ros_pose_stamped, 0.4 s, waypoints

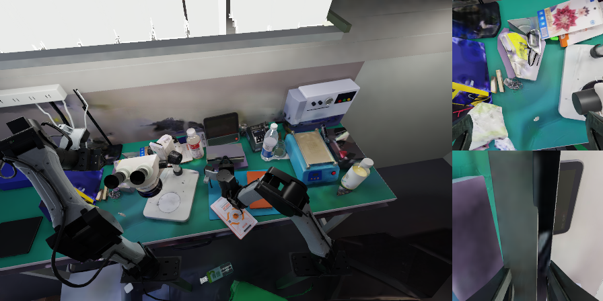R 429 27 81, 99 5 -14, 14 -1 99, 30. L 273 482 315, 49 2 -87, 1 -100 -2, 98. Camera -129 21 862, 62 0 -78, -3 -100 -2
right_pose: {position: {x: 0.4291, y: 0.0268, z: 0.0808}, orientation: {x: 0.525, y: 0.544, z: 0.477, w: 0.448}}
right_gripper: {position: 0.0304}
left_pose: {position: {x: 0.2733, y: 0.4816, z: 0.3154}, orientation: {x: -0.968, y: -0.004, z: -0.252, w: 0.011}}
left_gripper: {position: 0.0981}

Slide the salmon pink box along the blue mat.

right_pose: {position: {x: 0.4273, y: 0.0215, z: 0.0502}, orientation: {x: 0.528, y: 0.556, z: 0.453, w: 0.456}}
right_gripper: {position: 0.0432}
left_pose: {position: {x: 0.2732, y: 0.4815, z: 0.3155}, orientation: {x: -0.968, y: -0.004, z: -0.252, w: 0.010}}
left_gripper: {position: 0.0982}
